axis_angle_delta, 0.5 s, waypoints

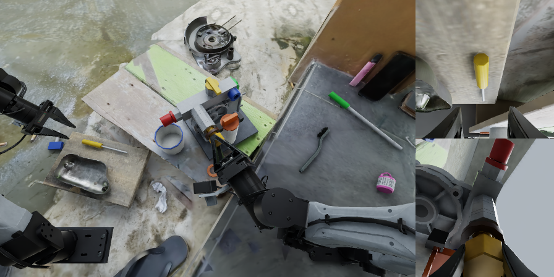R 217 -24 288, 86 51 -1, -21 38 90, 28. L 308 430 150, -16 -56 -81, 97 -26 -2, 37. Camera 54 0 692, 39 0 -92, 0 -100 0

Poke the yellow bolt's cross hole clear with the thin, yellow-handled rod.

right position: 0.0 -0.1 -0.1; rotation: 0.12 -0.79 -0.60 0.2; gripper: 0.0
left position: -0.5 -2.1 -3.8; rotation: -0.08 -0.96 0.26 0.5; gripper: 3.6
